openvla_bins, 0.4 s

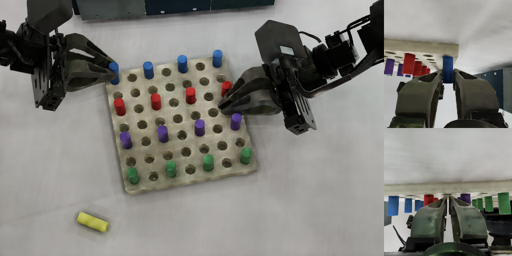R 52 -29 756, -82 37 43, 17 89 -43, 2. L -120 -82 765, 81 14 57, -20 -85 49, 12. Camera 702, 0 -42 -91

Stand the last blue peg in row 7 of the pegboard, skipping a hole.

128 128 128 127 128 128 7 128 131 132 128 128 128 0
